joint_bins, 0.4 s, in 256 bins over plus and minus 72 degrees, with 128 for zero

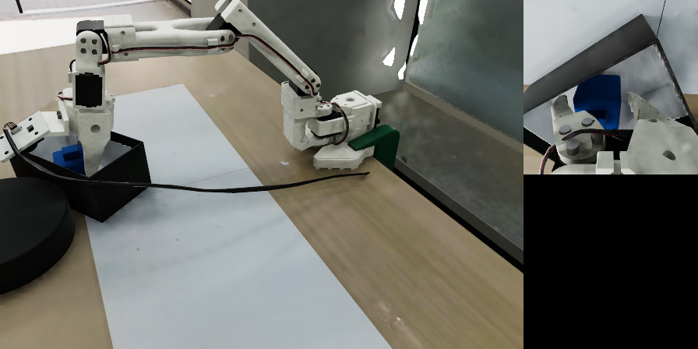R joints 10 44 -47 80 -77, 294 -58 41, 22 -4 -98, 0 100 -4, 54. Camera 306 423 333, -37 -72 -58, -89 46 -1

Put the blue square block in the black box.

127 127 118 138 129 121
